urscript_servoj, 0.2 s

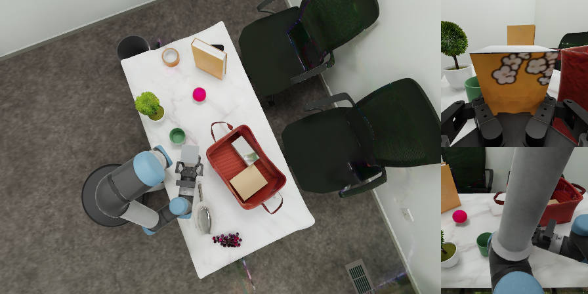R joints -262 -79 145 -75 -51 -175, 296 -27 100, 52 84 -12, 85 -52 2, 68. Camera 383 -184 1508, 5 10 -99, 90 -43 0
servoj([-4.5768, -1.3742, 2.5311, -1.3069, -0.8872, -3.0609])
rq_move(52)

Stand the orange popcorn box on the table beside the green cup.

servoj([-4.5768, -1.3623, 2.5328, -1.3201, -0.8872, -3.0606])
